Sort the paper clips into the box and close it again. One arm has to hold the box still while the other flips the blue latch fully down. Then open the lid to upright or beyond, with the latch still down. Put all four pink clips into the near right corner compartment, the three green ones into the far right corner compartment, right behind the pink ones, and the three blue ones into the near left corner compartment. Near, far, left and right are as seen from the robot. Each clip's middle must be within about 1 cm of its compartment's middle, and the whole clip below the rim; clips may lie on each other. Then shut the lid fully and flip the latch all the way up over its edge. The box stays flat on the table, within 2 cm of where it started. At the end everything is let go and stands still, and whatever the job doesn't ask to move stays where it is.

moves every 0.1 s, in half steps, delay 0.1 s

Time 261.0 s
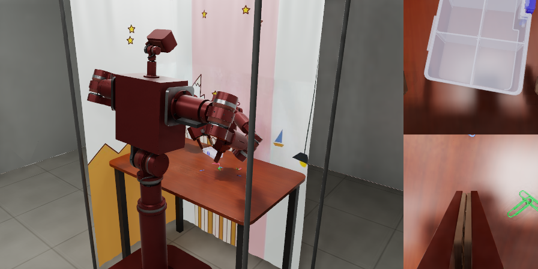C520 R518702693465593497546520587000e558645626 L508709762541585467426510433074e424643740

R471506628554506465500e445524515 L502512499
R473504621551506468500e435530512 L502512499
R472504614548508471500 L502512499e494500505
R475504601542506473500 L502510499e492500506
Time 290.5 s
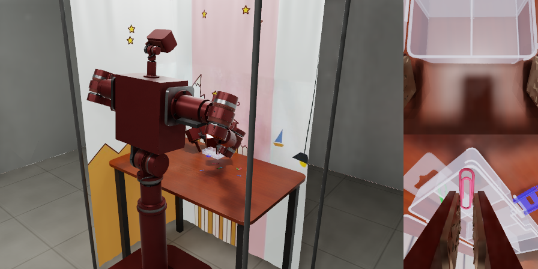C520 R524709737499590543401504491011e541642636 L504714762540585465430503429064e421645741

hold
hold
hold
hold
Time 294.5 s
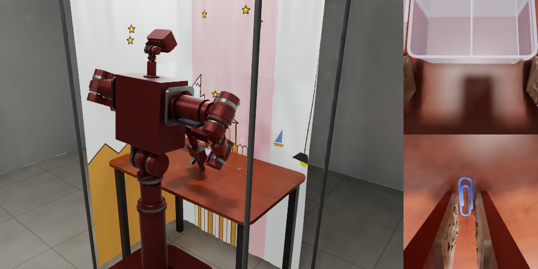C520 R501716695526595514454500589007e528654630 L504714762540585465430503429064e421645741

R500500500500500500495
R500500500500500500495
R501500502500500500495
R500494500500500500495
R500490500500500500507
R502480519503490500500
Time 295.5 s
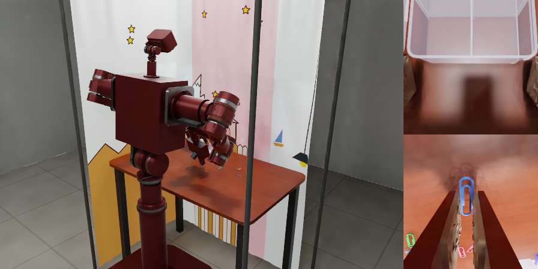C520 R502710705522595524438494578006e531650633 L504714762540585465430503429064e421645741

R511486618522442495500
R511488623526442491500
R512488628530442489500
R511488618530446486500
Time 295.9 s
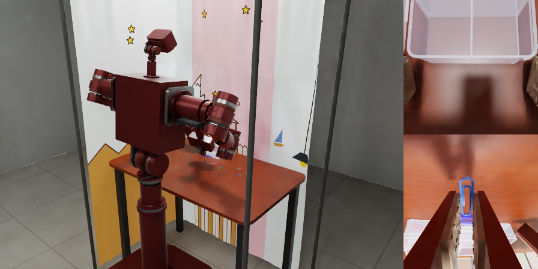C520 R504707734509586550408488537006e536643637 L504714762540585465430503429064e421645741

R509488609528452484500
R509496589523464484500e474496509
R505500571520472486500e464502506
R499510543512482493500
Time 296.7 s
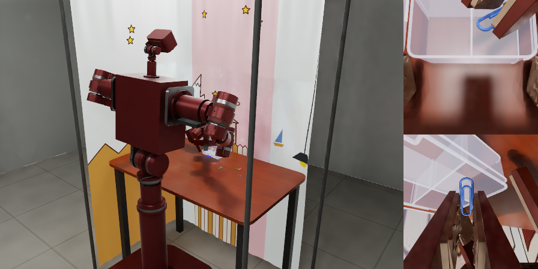C520 R506709756500573569400497503006e530642639 L504714762540585465430503429064e421645741

hold
hold
hold
R500500500500500500514
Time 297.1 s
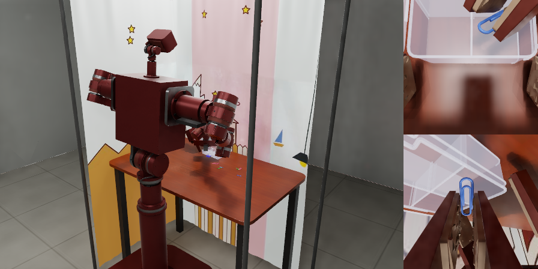C520 R506709756500573569400497503006e530642639 L504714762540585465430503429064e421645741

R500500500500500500508
hold
hold
hold
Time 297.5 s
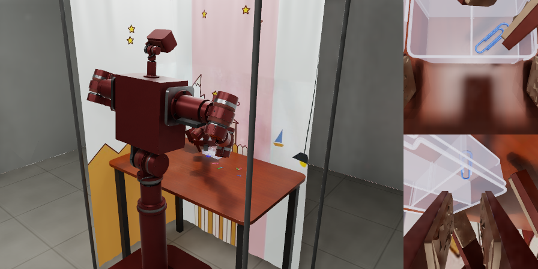C520 R506709756500573569400497503015e530642639 L504714762540585465430503429064e421645741

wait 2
R500496500
R502490499
R516486479492494496500
R532482460486490493500
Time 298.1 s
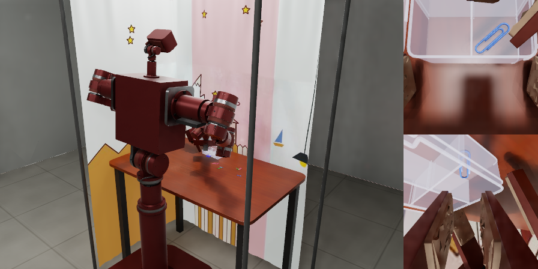C520 R507708754500574567400499500015e535641638 L504714762540585465430503429064e421645741

R559488436480486491500
R575498412474480490500
R594508394468476490500e594504456
R599514382464472488500e583508450
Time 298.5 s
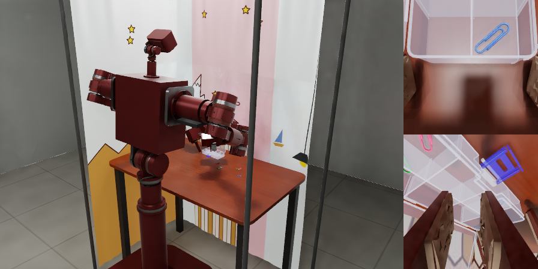C520 R521706736497586552401506484015e552639633 L504714762540585465430503429064e421645741

R595518380462470492500
R597518381465470495500
R587514397471474496500e550506456
R574512410475476498500e531516462
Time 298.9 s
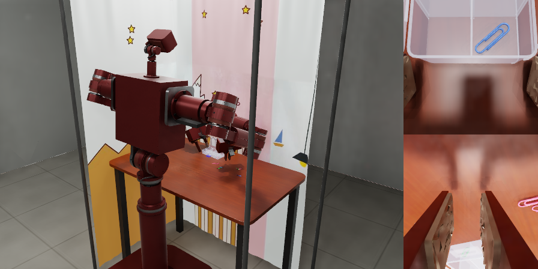C520 R541710712493596527408504461014e566639625 L504714762540585465430503429064e421645741

R547510438482484500500
R532506460490492500500
R514502483496496501500
R506500495e493512498
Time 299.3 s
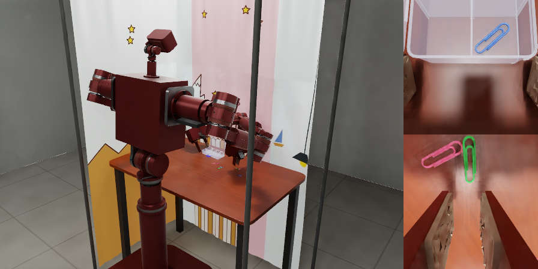C520 R549712702491598517412500453014e570640620 L504714762540585465430503429064e421645741

Re489514499
hold
hold
hold
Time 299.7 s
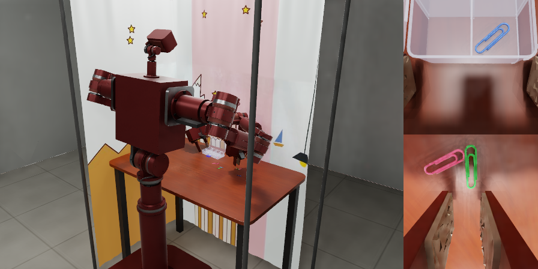C520 R548711702491598517412500453014e569642620 L504714762540585465430503429064e421645741

R499506498
R499512498
R497518497500498500500
R497520497e478532492
R500518497e474534493
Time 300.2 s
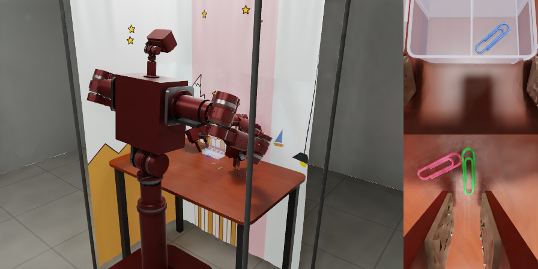C520 R548715702491598517412500452014e568644619 L504714762540585465430503429064e421645741

R496516498
R499510498
R500506500
Re489512499
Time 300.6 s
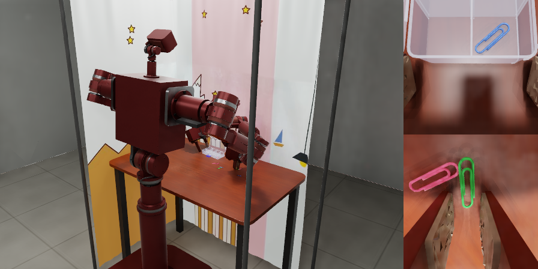C520 R548716702490598517412500453013e565647618 L504714762540585465430503429064e421645741

R500498500e489512499
hold
hold
hold
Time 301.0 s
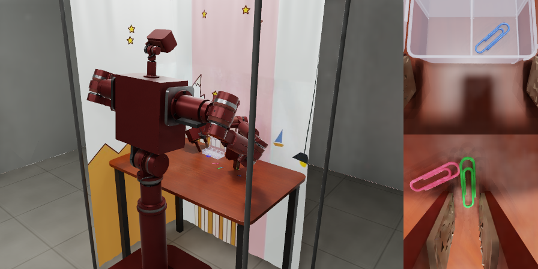C520 R548716702490598517412500453013e564649618 L504714762540585465430503429064e421645741

R499502498500500500495
R499502498500500500495
R500500500500500500495
R500500500500500500495
R500500500500500500495
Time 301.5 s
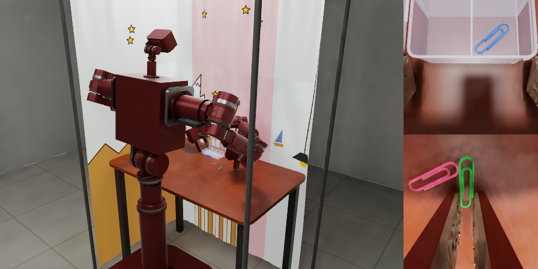C520 R548716702491598517412500452006e564649618 L504714762540585465430503429064e421645741

R500500500500500500495
R500500500500500500495
R500500500500500500507
hold
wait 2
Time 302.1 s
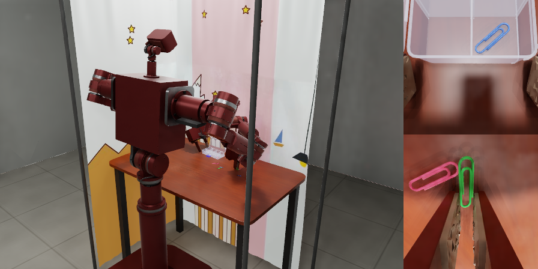C520 R548716702491598517412500452006e564649618 L504714762540585465430503429064e421645741

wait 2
R500494500
R498488501
R489476525506502498500
R479466546513506497500
R463466577520510499500e459504529
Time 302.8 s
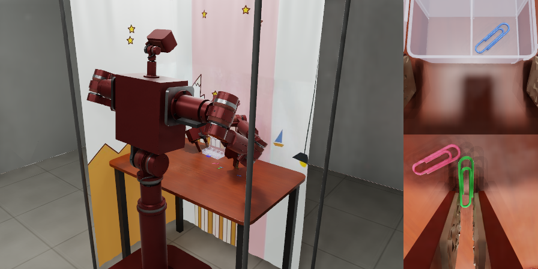C520 R546712706492597521411503455006e561648621 L504714762540585465430503429064e421645741

R452468599524512498500e444504539
R443476610527514498500
R442480615530516499500
R448484603527514501500
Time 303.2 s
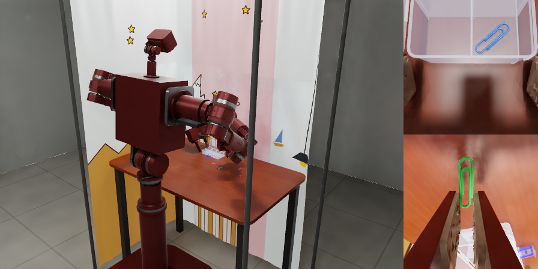C520 R535707729497591541407512466006e551647628 L504714762540585465430503429064e421645741

R453486591524512501500
R466492569518512503500
R473498549513508503500
R489510525507506502500
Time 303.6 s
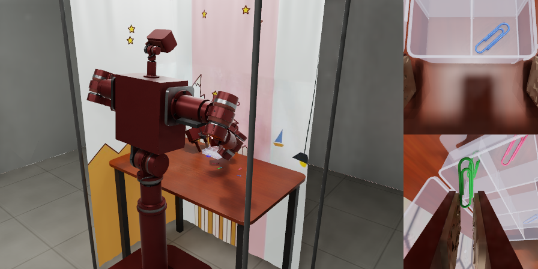C520 R528706743499585553404514475006e542646634 L504714762540585465430503429064e421645741

R492514509
R498514501
R498510501
R498504501e507492502
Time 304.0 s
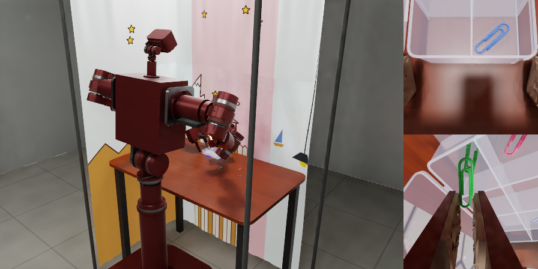C520 R528708745500584555403514478006e540646635 L504714762540585465430503429064e421645741

Re510492502
hold
hold
hold
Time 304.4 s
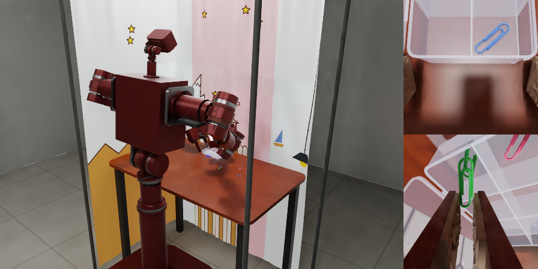C520 R527709745500584554404514477006e540645635 L504714762540585465430503429064e421645741

R500500500500500500514
R500500500500500500508
hold
hold
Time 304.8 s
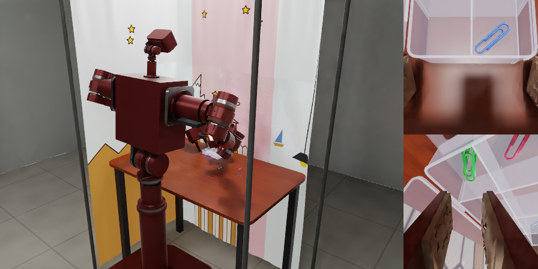C520 R527709745500584554404514477015e540645635 L504714762540585465430503429064e421645741

hold
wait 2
R502494499
R502490499
R515488477494514505500
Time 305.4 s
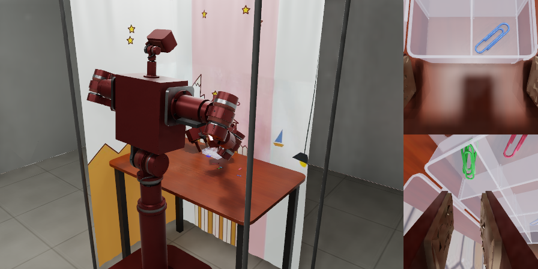C520 R527708745500584555404514477015e541645634 L504714762540585465430503429064e421645741

R528486456489526509500
R550494425486540511500
R563504401481554515500
R575516384479562515500
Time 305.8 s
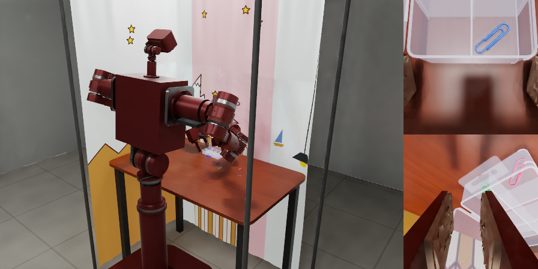C520 R535706733505588546400505501015e547648630 L504714762540585465430503429064e421645741

R577522379480566514500
R572524389484562508500
R564522398487558506500e528524456
R544514427490540503500e523514468
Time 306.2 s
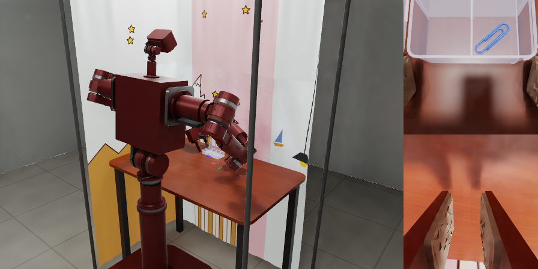C520 R551710707516595528415499552015e554656619 L504714762540585465430503429064e421645741

R531510453493524501500
R512504480498512501500
R503502495
hold
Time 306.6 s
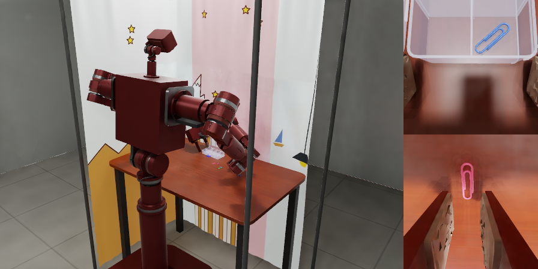C520 R555712701518596523421501561015e556658615 L504714762540585465430503429064e421645741

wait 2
R503506500
R503512500
R501516502
R501518502
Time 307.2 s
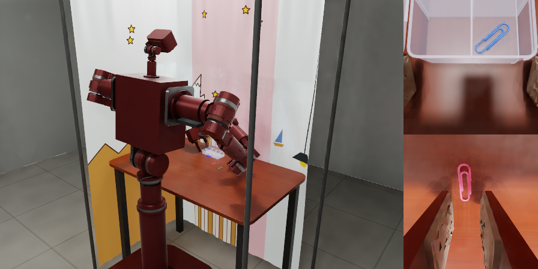C520 R555713701518596524421500561015e556658615 L504714762540585465430503429064e421645741

R503516500
R500512500
R500508500
R500506500
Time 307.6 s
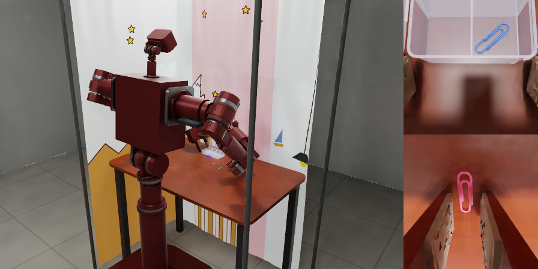C520 R555716701518596524421500561015e555659615 L504714762540585465430503429064e421645741

hold
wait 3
R500500500499500498495
R500500500499500498495
R500502500500500500495
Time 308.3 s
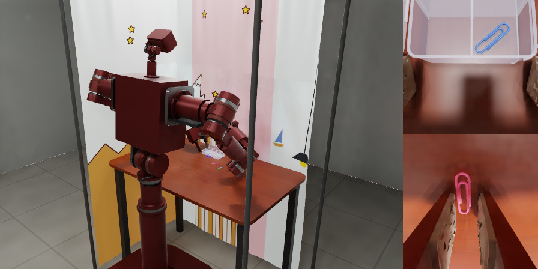C520 R555716701518595523421500561011e555659615 L504714762540585465430503429064e421645741

R502500499500500500495
R502500499500500500495
R502502499500500500495
R500502500500500500495
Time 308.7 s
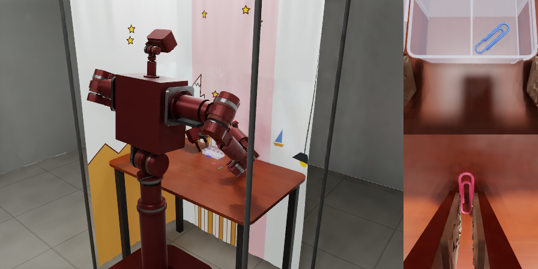C520 R555716701518595524421500561006e555659615 L504714762540585465430503429064e421645741

R500500500500500500495
R500494500500500500507
R500488500
R482478522501488502500
R463468543503478500500
R438468572507466499500
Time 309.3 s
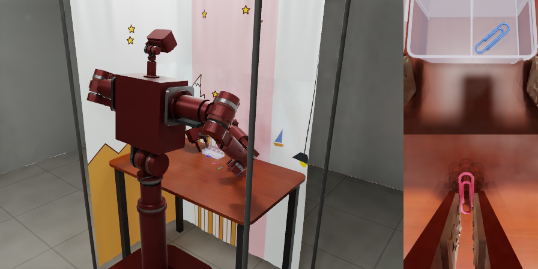C520 R552712705516595525416500555006e554656619 L504714762540585465430503429064e421645741

R421472593508458501500
R412478604511454501500
R407482608514450499500
R416490596513456497500
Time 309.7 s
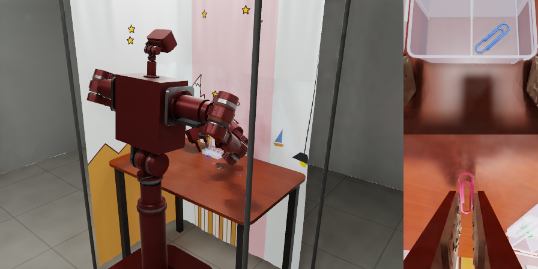C520 R534708726506593537403497522006e546649629 L504714762540585465430503429064e421645741

R428496583513464497500
R454506554509476498500
R475512529504488499500e481482518
R490512510e496490508
